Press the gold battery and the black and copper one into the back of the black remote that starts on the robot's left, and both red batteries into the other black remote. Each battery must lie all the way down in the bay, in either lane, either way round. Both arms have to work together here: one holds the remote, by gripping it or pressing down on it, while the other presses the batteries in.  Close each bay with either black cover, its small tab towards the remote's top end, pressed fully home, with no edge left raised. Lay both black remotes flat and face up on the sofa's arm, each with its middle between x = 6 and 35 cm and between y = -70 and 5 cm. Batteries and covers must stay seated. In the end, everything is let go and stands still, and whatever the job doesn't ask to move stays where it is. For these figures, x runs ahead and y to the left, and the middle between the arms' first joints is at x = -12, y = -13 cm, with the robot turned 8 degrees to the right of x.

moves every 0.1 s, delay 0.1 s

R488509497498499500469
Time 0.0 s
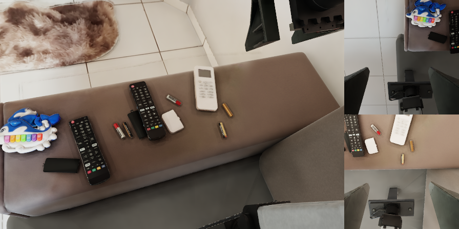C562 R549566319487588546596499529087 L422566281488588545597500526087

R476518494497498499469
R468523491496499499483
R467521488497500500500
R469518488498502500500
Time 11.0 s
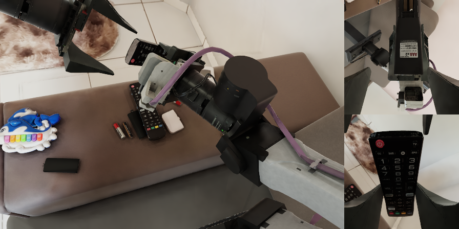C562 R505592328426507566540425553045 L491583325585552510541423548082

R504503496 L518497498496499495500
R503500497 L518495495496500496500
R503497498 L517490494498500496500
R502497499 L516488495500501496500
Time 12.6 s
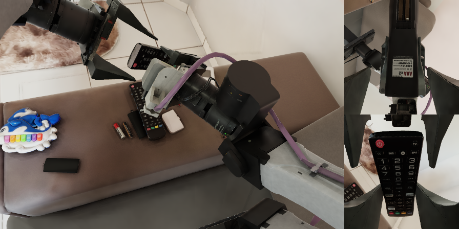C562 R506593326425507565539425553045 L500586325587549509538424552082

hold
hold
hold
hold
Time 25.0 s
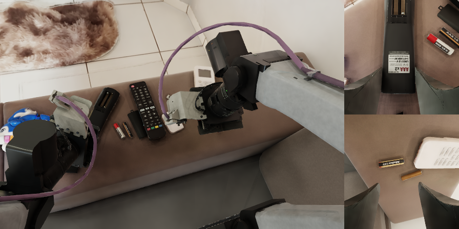C562 R551628316497598519479480596056 L472638305528550582595501467045

R501505495 L500504498
R501503496 L500504498
L500504498
L500504498
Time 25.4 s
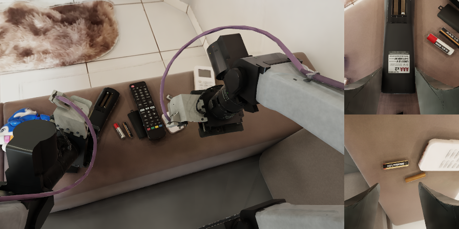C562 R552630315496598517479482596056 L472638305528550582595501467045

L500504498
R500498501 L500504498
R500498501 L500504498
L500504498
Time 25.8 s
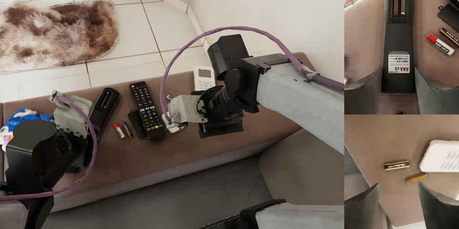C562 R551630315495598517479482596056 L472638305528550582595501467045

L500504498
L500504498
L500504498
R501509501496499498500 L500504498
R501515502493499497500 L500504498
R501518502492499496500 L500504498
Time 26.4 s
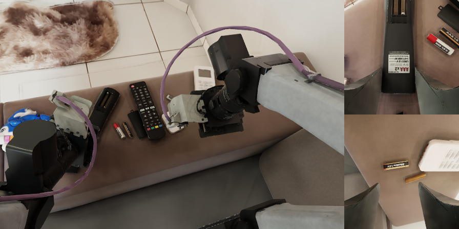C562 R551631314495599516478483596056 L472638305528550582595501467045

R500516504493500497500 L500504498
R499511507495500497500 L500504498
R499509509496500498500 L500504498
R498506510497500498500 L500504498
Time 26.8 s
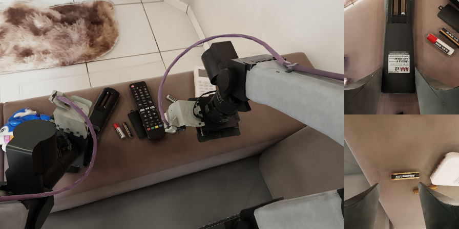C562 R552636313498600507478493597056 L472638305528550582595501467045

R498503510 L500504498
R498503510499500498500 L500504498
R498504510498500498500 L500504498
R498506510 L500504498
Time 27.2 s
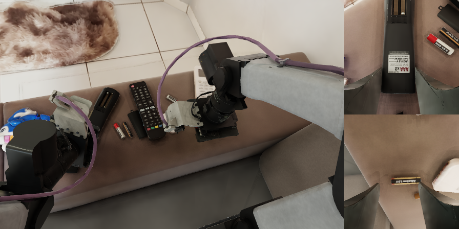C562 R552639313499600503478497597056 L472638305528550582595501467045

R498504509 L500504498
R499505506 L500504498
R499504505 L500504498
R499504504 L500504498
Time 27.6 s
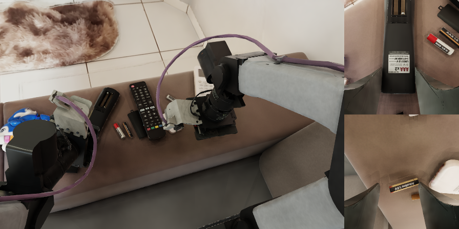C562 R552639314499600504478496597056 L472638305528550582595501467045

R499504504 L500504498
R499504504 L500504498
R500504502 L500504498
L500504498
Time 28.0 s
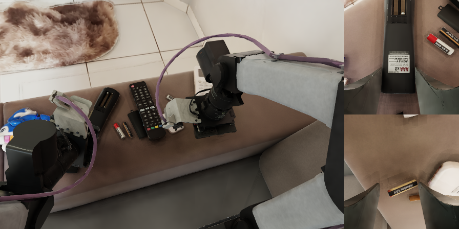C562 R552640315500600502478498597056 L472638305528550582595501467045

R500497503 L500504498
R500497503 L500504498
R500497503 L500504498
R500497502 L500504498
R500497502 L500504498
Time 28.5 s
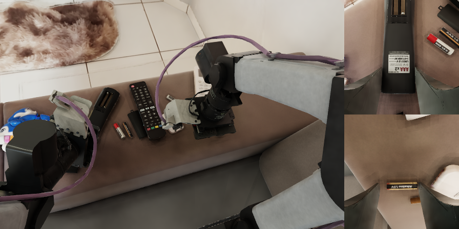C562 R552641315500600501478499597056 L472638305528550582595501467045

R500498502 L500504498
R500498502 L500504498
L500504498
L500504498
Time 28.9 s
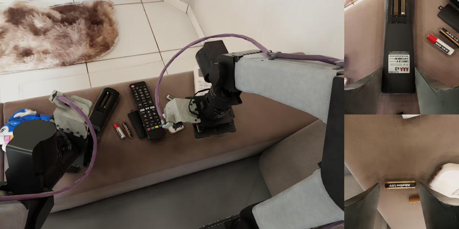C562 R552640316501600502478498597056 L472638305528550582595501467045

L500504498
L500504498
R498498499500499500500 L500504498
R496496499 L500504498
R496498500 L500504498
R496500499499499500500 L500504498
R497501498 L500504498
R498501499 L500504498
